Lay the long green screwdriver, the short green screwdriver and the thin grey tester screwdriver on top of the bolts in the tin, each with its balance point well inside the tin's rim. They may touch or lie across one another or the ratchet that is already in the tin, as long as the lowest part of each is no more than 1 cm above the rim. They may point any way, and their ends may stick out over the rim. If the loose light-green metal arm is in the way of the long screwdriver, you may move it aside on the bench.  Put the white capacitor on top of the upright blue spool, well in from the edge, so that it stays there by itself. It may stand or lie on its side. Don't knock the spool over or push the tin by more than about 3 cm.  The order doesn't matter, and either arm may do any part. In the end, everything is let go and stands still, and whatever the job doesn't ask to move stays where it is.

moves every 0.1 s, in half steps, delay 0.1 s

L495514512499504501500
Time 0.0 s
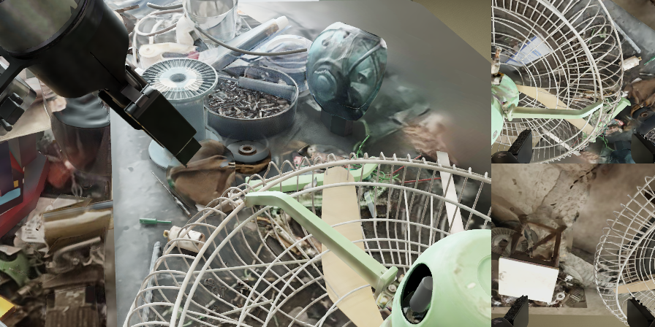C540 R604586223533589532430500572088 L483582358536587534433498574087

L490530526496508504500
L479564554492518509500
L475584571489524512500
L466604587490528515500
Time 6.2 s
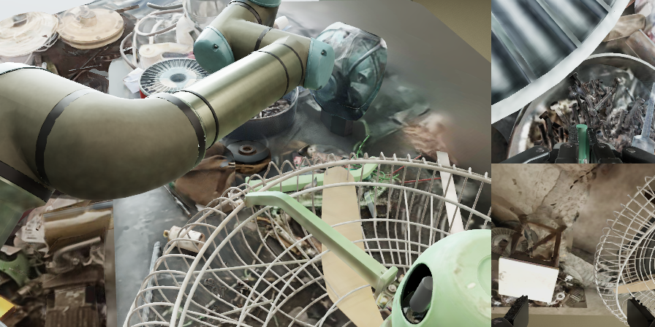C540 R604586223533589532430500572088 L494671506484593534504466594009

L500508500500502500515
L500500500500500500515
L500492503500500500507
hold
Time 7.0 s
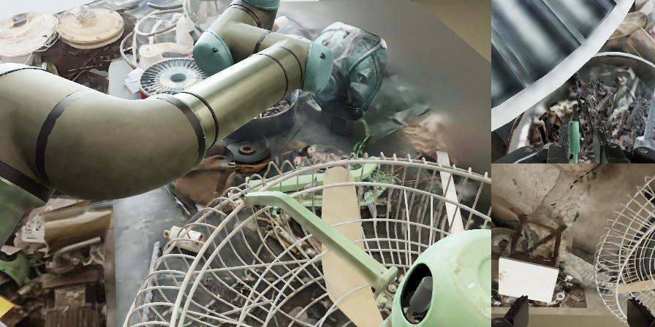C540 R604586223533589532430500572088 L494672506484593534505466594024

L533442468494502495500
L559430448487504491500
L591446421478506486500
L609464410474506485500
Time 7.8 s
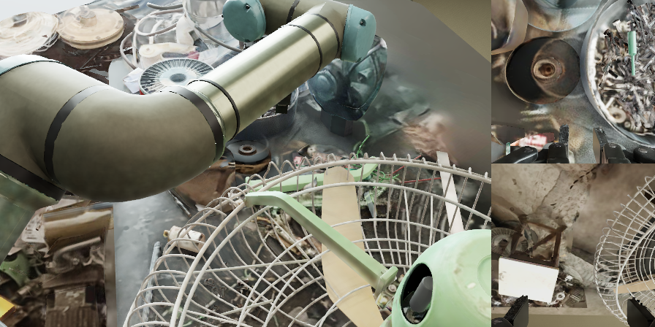C540 R604586223533589532430500572088 L527660477501600506506494600024

L612522410469502486500
L601530419474502487500
L567538445484500491500
L542536465491502495500
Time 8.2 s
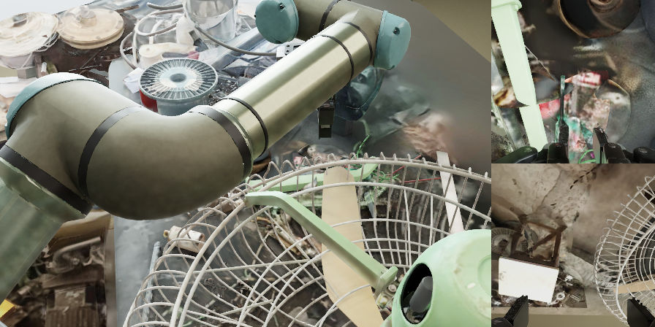C540 R604586223533589532430500572088 L542665465508599492508507599024

L513522488
L508508494
hold
hold
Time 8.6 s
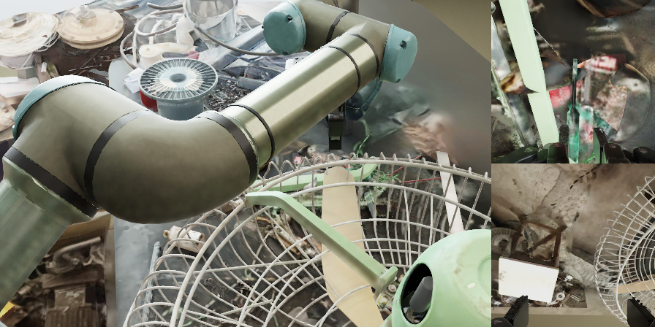C540 R604586223533589532430500572088 L544668463508599491508509599024

hold
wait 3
L500518494
L498536490500504500500
L499550486
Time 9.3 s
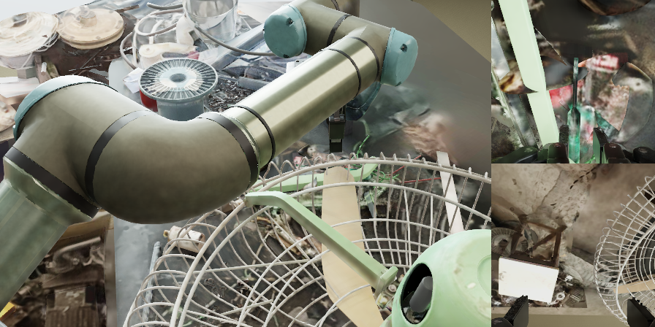C540 R604586223533589532430500572088 L544672462508599490508509599024

L501548490
L502544491
L504536496
L503524497
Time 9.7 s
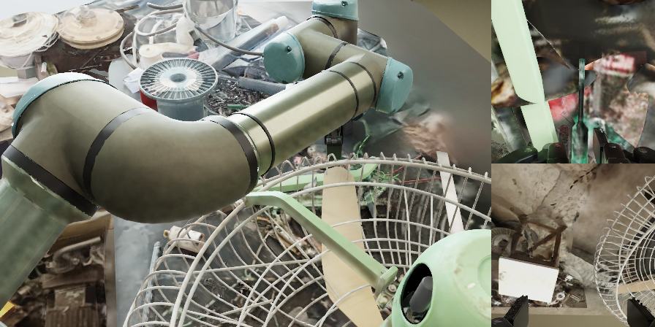C540 R604586223533589532430500572088 L544680460508599490510509599024

L501518499
L500510500500500500476
L500504500500500500476
L500500500500500500476
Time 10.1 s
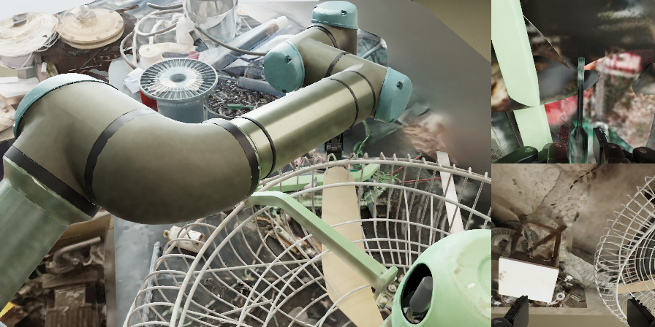C540 R604586223533589532430500572088 L544683460508599490510509599016

L500498500500500500485
L500498500500500500485
L500498500500500500485
L497494500
L493490502
L483482507
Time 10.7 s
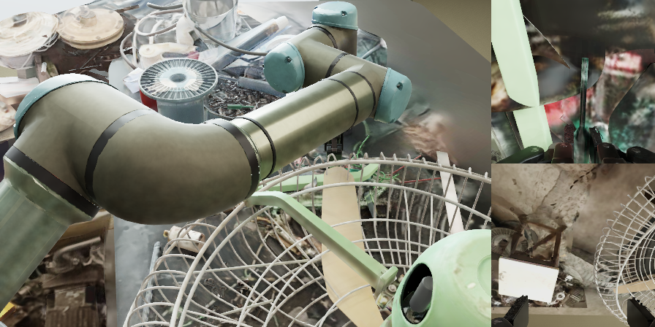C540 R604586223533589532430500572088 L544683460508599490510509599016

L472476513
L459470522504502501490
L454468528507502501490
L446462543511504502490
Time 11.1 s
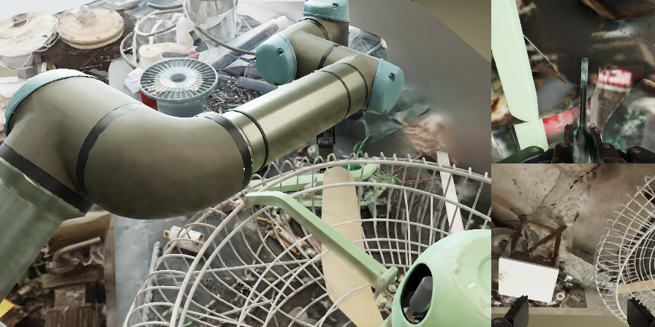C540 R604586223533589532430500572088 L538679463507599492511507599016

L444458552514504502490
L438448568519504503490
L438442576524504503490
L433436591529506504490
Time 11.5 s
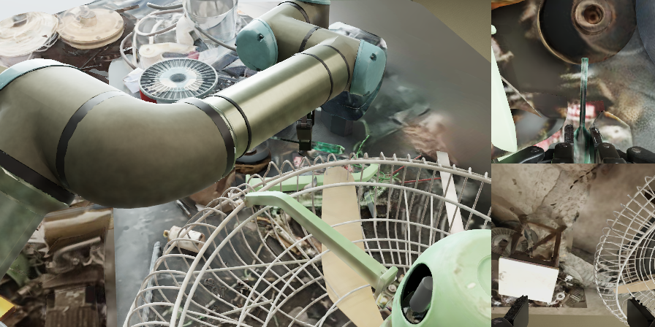C540 R604586223533589532430500572088 L526670476505600504514495599016

L429430598531508504490
L423438605531506504490
L422444607534506504490
L428466605534506504490
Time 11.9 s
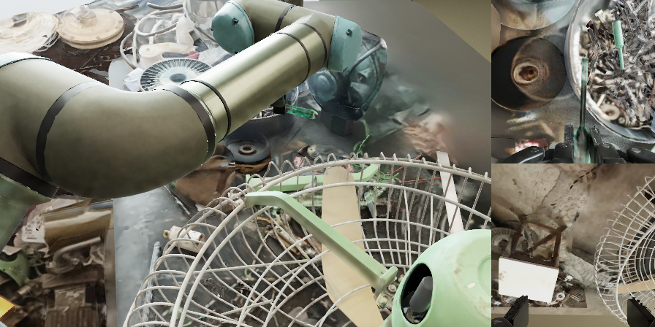C540 R604586223533589532430500572088 L515661492503598522518478596016

L437482599533506505490
L450512581527504503490
L457532566523504504490
L473544540514502502490
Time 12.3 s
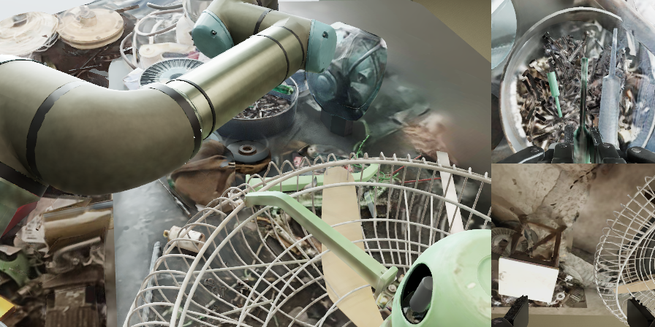C540 R604586223533589532430500572088 L505662508503592539522461589016

L483546525509502502490
L492538509
L492526506
L495512503500498500514
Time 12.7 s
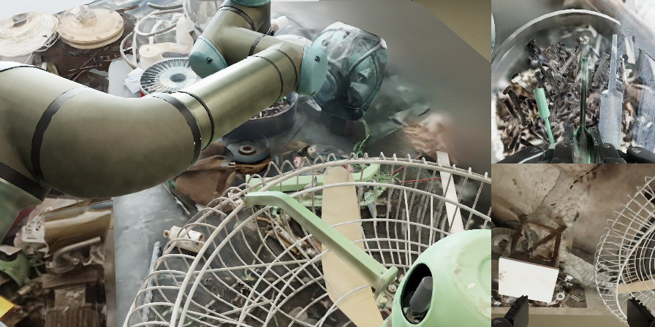C540 R604586223533589532430500572088 L504669511502590543523458588016

L495506503500498500513
L496500502500500500513
L496498502500500500506
L496498502
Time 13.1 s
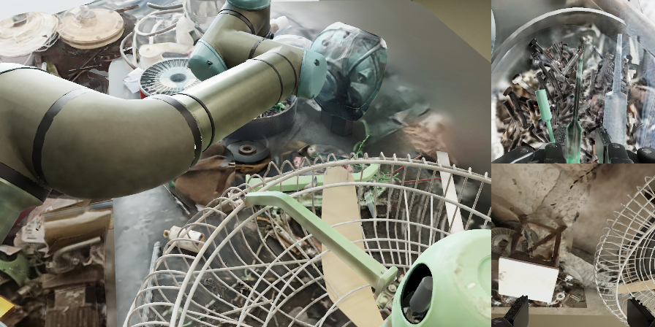C540 R604586223533589532430500572088 L503670511502591542523458588029

L496496502
L496498502
L496498502
L496498502
L496498502
hold
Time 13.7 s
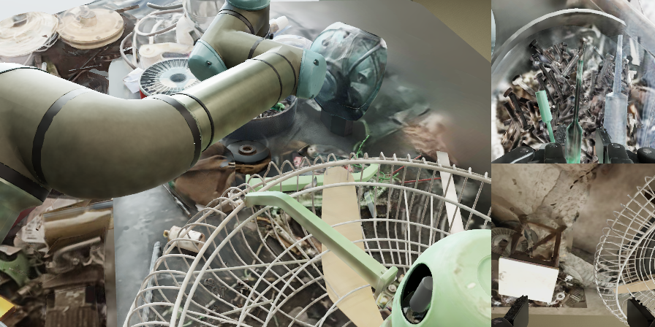C540 R604586223533589532430500572088 L503670511502591542523458588029

hold
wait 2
L501482496
L501466490
L498446460496506502500
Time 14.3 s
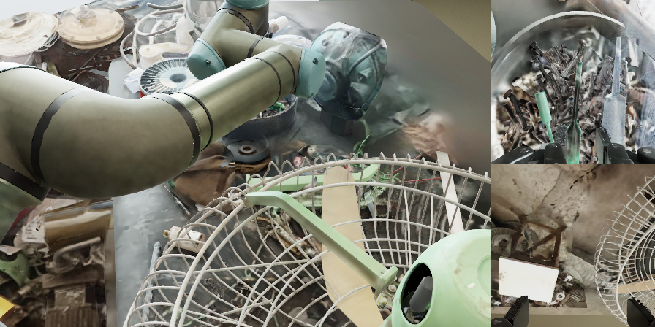C540 R604586223533589532430500572088 L503667510502590543522458588029

L497438434492512503500
L495446394485520505500
L494462374482524505500
L484478358481530507500
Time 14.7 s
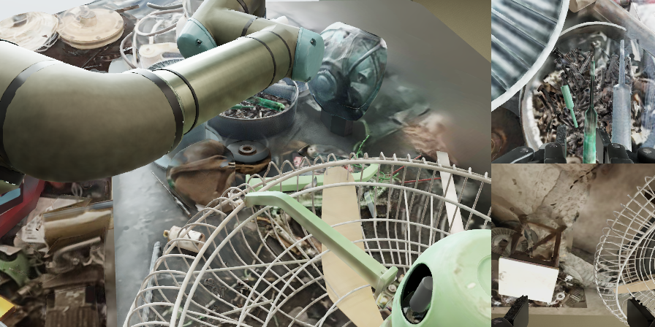C540 R604586223533589532430500572088 L501658494503594535533466588029

L477482360481532507500
L456490365479536506494
L443494372476540503494
L425506380475542502492
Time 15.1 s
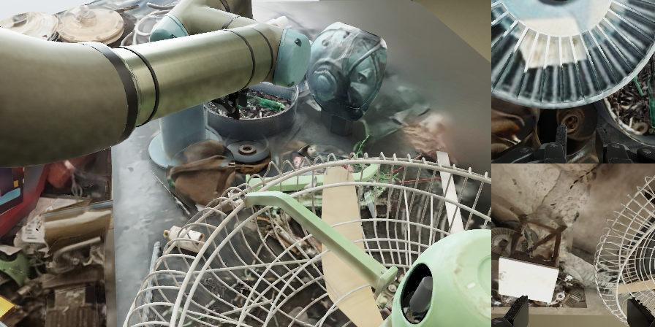C540 R604586223533589532430500572088 L494656469506598521553479582023

L418514385475542502500
L415528388476538503500
L417534389475538504500
L428546404478532504500
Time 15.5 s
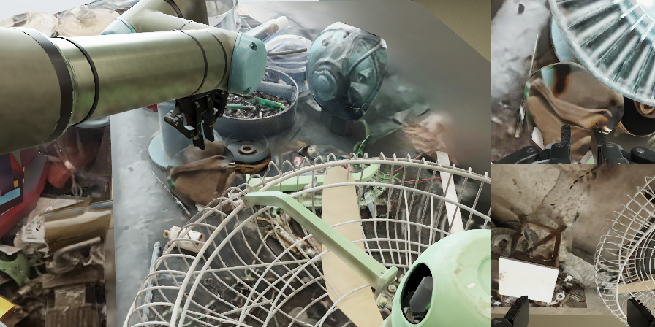C540 R604586223533589532430500572088 L478660448508600503573493568021

L440552417482528505500
L464548450489516504500
L483540471495508503500
L495522493
